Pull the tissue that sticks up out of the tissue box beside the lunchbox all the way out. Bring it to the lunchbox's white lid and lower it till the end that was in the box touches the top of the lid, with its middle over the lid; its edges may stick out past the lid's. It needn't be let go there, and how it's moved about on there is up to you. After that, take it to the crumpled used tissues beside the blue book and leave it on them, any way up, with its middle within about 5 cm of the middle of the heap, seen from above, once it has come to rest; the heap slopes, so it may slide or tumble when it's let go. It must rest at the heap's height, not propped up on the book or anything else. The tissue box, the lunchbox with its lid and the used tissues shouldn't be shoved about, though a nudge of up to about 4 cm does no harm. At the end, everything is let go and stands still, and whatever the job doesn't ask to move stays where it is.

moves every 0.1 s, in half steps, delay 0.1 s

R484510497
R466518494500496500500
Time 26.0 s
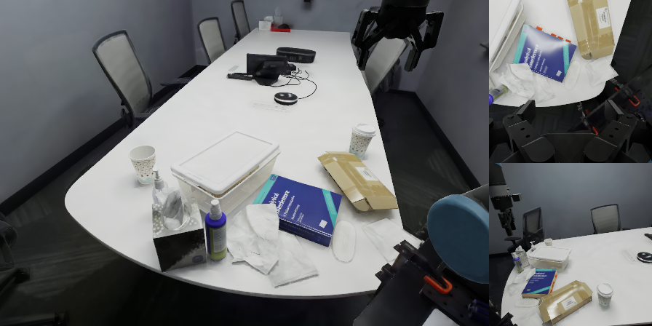C536 R572541387502600499600498494085

R428540486500492500500
R394560478500488500500
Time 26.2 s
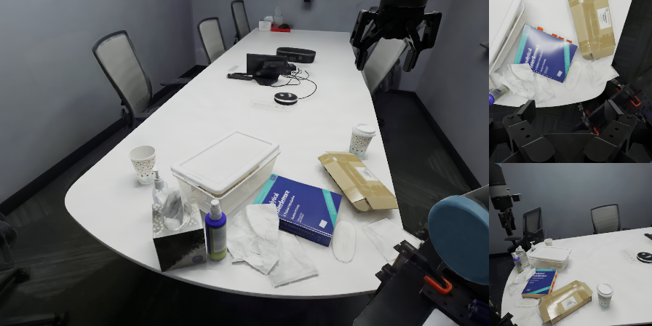C536 R571542387502600499600498495085

R362580470500486500500
R336592464498484501500
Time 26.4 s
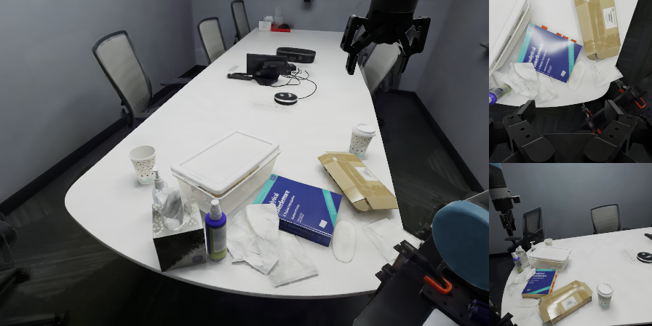C536 R565544386502600500600498497085

R322602460498482501500
R315606456498482501500
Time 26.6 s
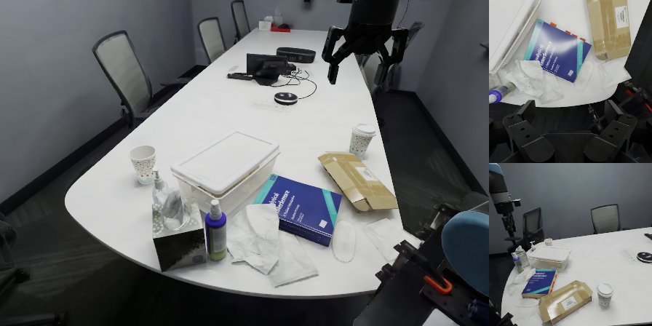C536 R556549384502600500600498500085

R310608453498480501500
R310610453498480501500
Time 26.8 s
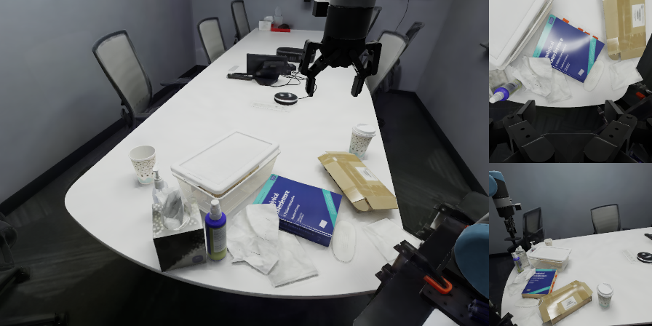C536 R545555382502600500600498504085

R308610454500480500500
R308610454500480500500
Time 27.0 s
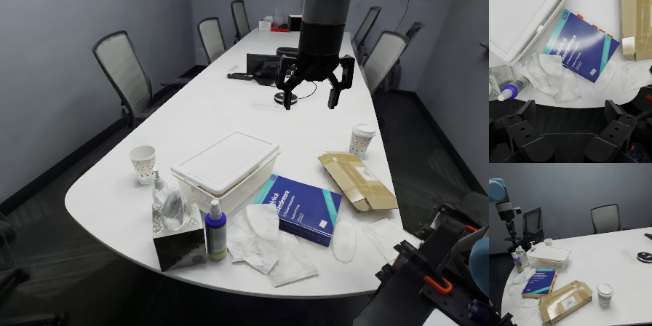C536 R533561380502600499600499508085

R306610455501482502500
R306610455501482502500
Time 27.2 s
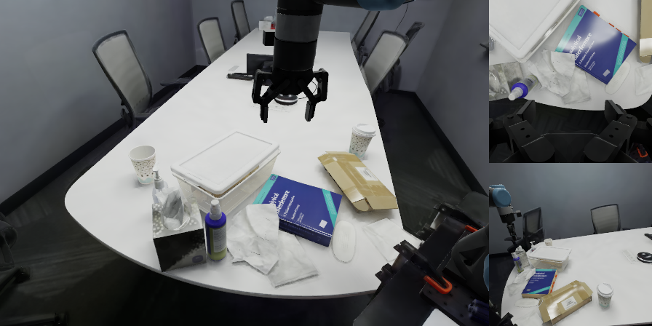C536 R522568377501600500599499512085

R307610456501482502500
R308610456500480500500
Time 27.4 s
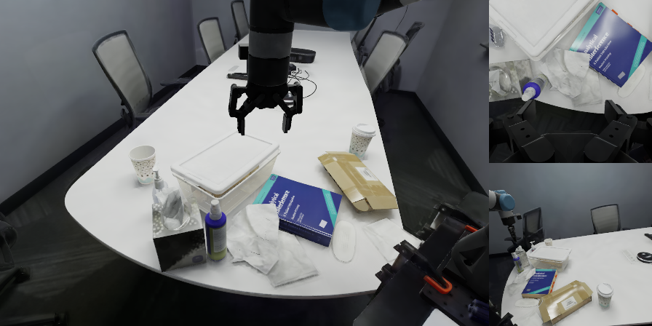C536 R510574375501600500599499516085

R308608456498480501500
R308610456498480501500
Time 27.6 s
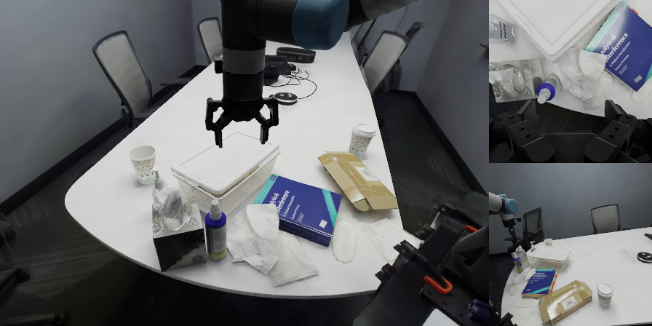C536 R499580373501600500598499520085

R317604457498482501500
R324602459500482500500
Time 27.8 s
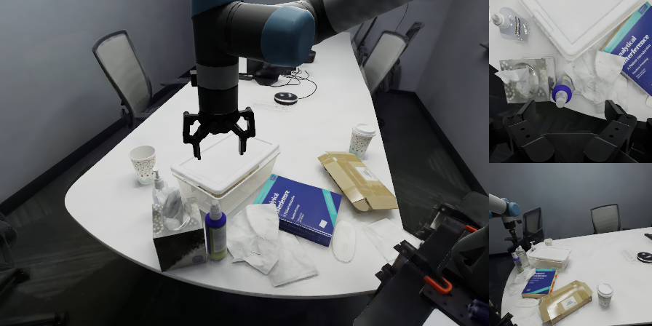C536 R487586370500600500597500524085

R347590464500484500500
R365580469500486500500
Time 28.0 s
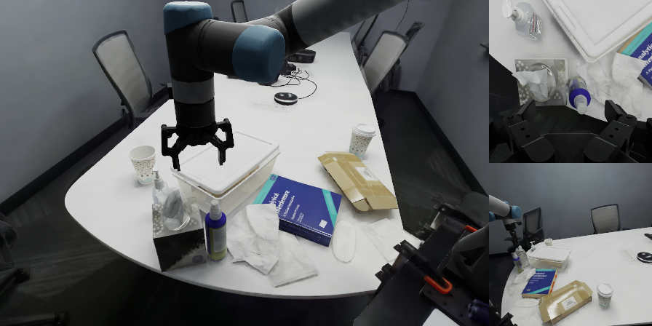C536 R477592368500600500596500528085

R397564475500490500500
R420550480500492500500
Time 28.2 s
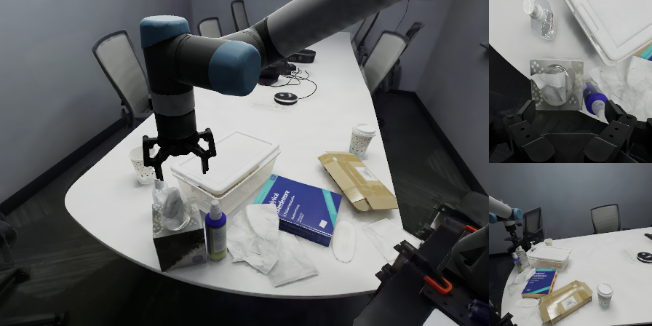C536 R468597366500600500595500530085

R449534485
R470524491
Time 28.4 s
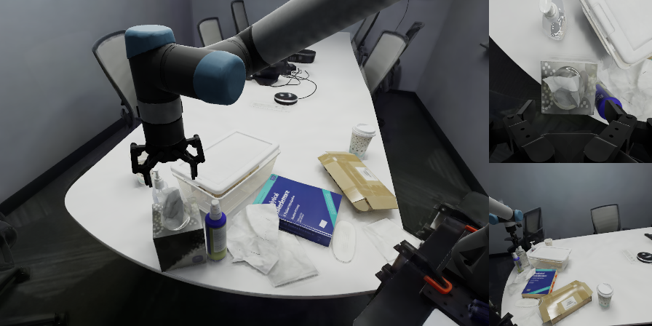C536 R463599365500600500595500532085

R485516492
R494510496
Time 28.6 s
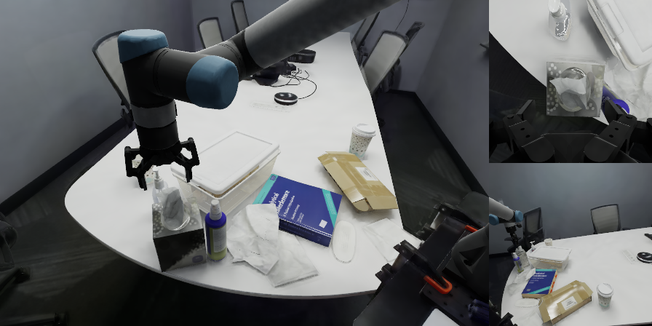C536 R460601365500600500594500533085

R497508497
R499506498
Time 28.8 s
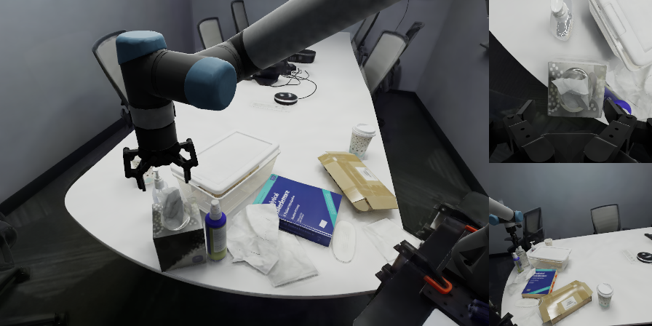C536 R460601365500600500594500533085

R499506498
R501504497
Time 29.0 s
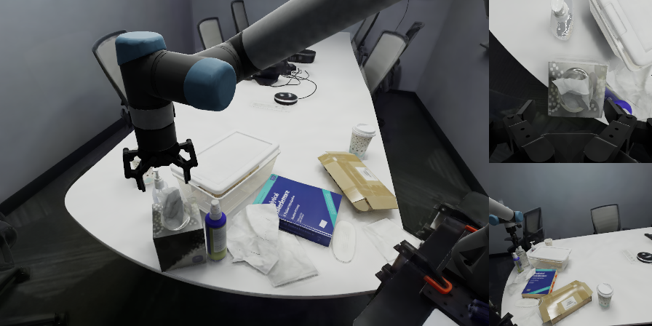C536 R460601365500600500594500533085

hold
hold
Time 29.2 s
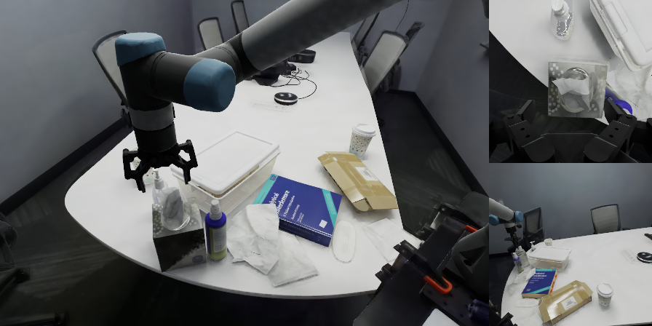C536 R460602364500600500594500533085

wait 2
R502516499
R504532499
R506552498
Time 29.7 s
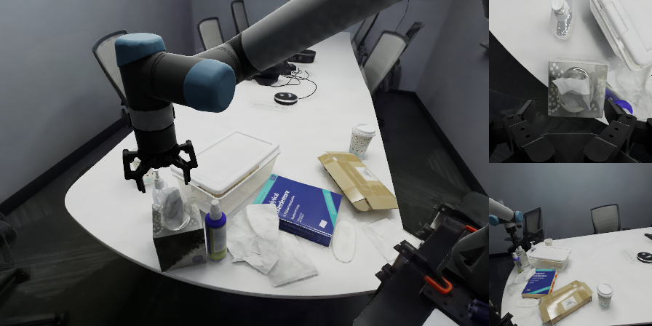C536 R460602364500600500594500533085

R506568498500502500500
R506574498
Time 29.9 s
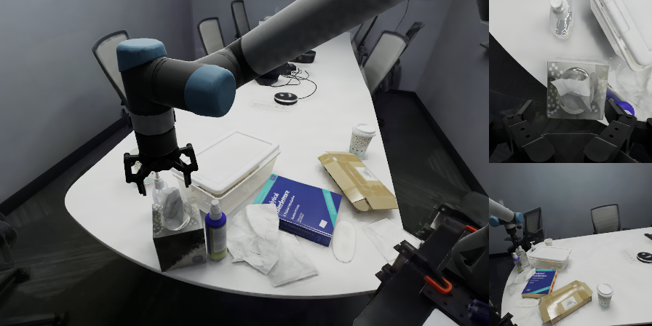C536 R460605364500600500594500533085

R504576499
R504566499
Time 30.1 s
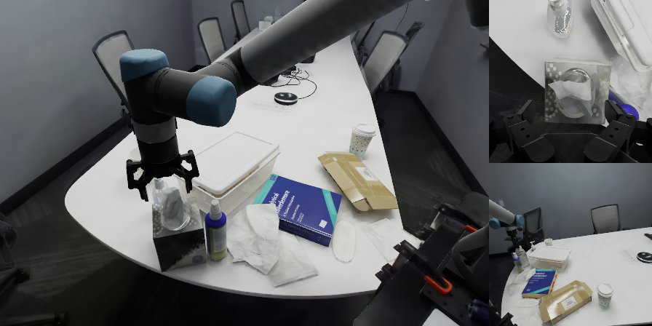C536 R460609364500600500594500533085

R502558499
R502540499
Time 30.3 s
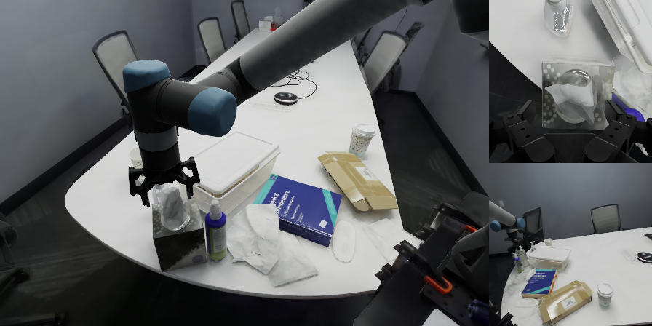C536 R460613364500600500595500533085

R500526500
R500514500
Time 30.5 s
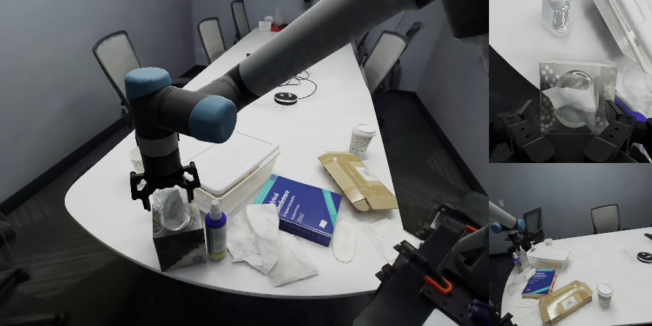C536 R460616364500600500595500532085

R500508500
R502504499
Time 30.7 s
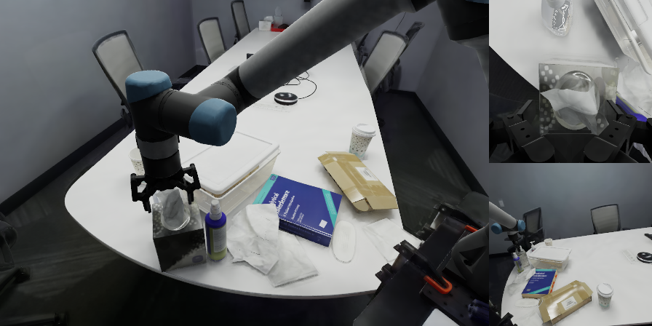C536 R460617364500600500595500532085

hold
hold
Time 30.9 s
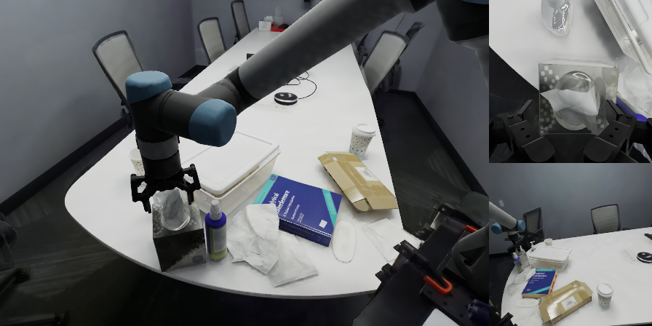C536 R461617364500600500595500532085

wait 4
R498500501500500500460
R498500501500500500460
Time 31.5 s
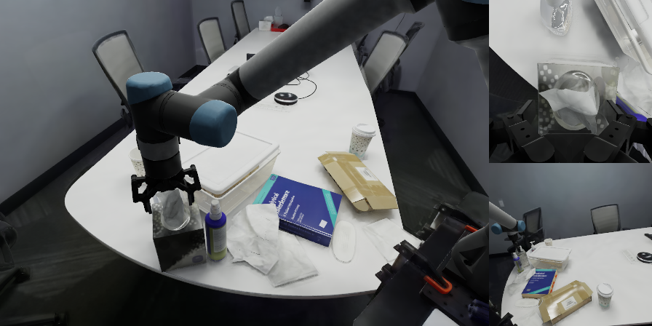C536 R461617364500600500595500532085

R498498501500500500460
hold
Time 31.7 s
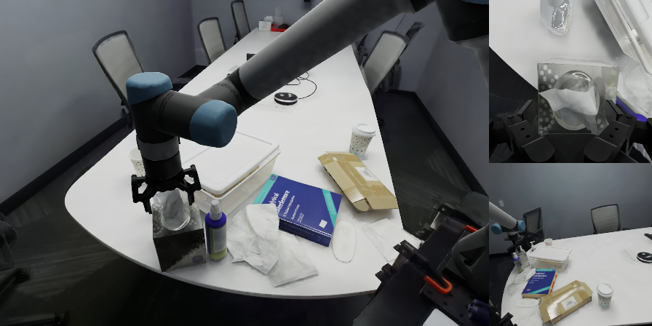C536 R461618364500600500595500532080

R498498501500500500460
R498498501500500500460
